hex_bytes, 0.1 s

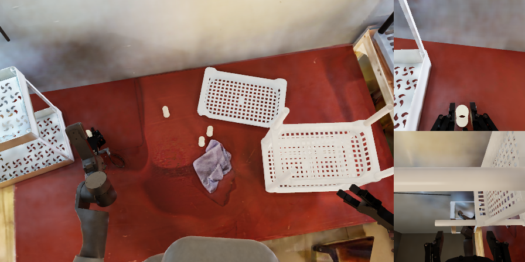R 383 858 122, -79 0 62, 0 100 0, 69. L -352 1042 340, -33 50 80, 93 0 38, 22. Camera 1084, 0 95 32, 100 0 0

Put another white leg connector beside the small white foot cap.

800800800800800800020800800800800800800F37
